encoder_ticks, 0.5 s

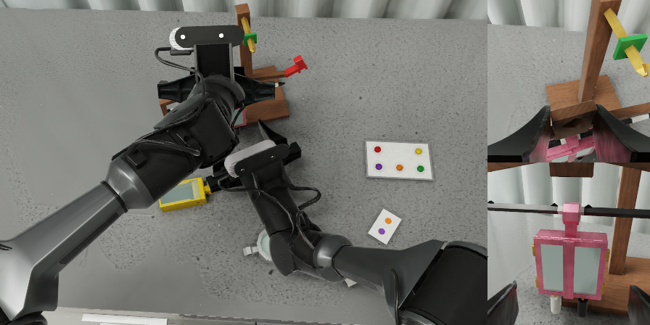R joints 51 114 -55 34 -52 -18, 380 52 72, 89 44 -13, 45 -89 0, 77. L joints -44 97 -88 45 50 -62, 415 75 186, 79 3 -61, 4 -100 0, 30. Camera -1 -5 715, 46 7 -88, 6 -100 -4
2625,3344,1419,2434,1455,1848,77,1548,3150,1046,2564,2622,1342,30

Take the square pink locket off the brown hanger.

2638,3379,1347,2506,1464,1792,78,1548,3150,1046,2564,2623,1342,0
